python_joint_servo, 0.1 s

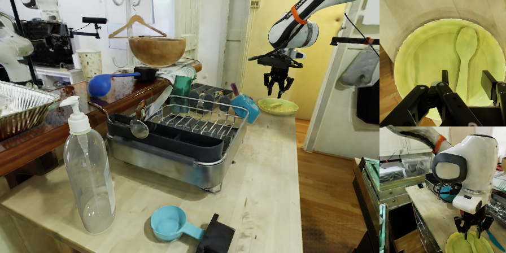R joints -35 24 -13 -109 7 134 64, 427 -461 73, 0 0 -100, 90 -43 0, 44. Camera 392 585 378, 37 -81 -45, -91 -42 2
arm.servo_j([-0.611, 0.427, -0.227, -1.908, 0.115, 2.336, 1.113])
arm.gripper.move(0.044)

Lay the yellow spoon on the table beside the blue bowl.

arm.servo_j([-0.621, 0.460, -0.226, -1.866, 0.133, 2.323, 1.122])
